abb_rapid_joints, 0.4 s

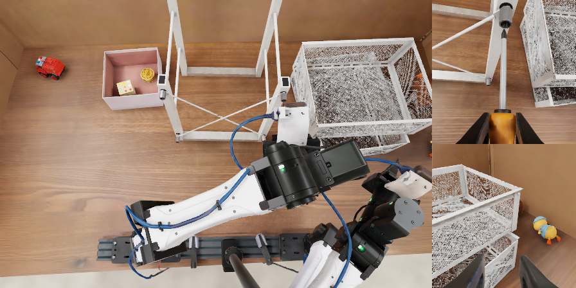R joints -44 14 24 -20 -4 -1, 175 -405 256, 75 -64 -18, -65 -76 0, 28. L joints -73 113 136 -87 -39 -66, 223 -112 348, 69 -15 -71, -2 -98 19, 20. Camera 19 47 893, 33 -1 -94, -2 -100 0
T_ROB_R: MoveAbsJ [-43.7,14.4,24.1,-19.7,-3.8,-1.0], vmax, fine, tool0;
T_ROB_R: g_MoveTo 27.6;
T_ROB_L: MoveAbsJ [-73.4,112.6,135.9,-87.5,-38.6,-66.5], vmax, fine, tool0;
T_ROB_L: g_MoveTo 20.3;

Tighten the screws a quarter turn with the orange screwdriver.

T_ROB_R: g_MoveTo 27.8;
T_ROB_L: MoveAbsJ [-74.1,108.6,126.3,-80.6,-38.3,-68.2], vmax, fine, tool0;
T_ROB_L: g_MoveTo 0.0;
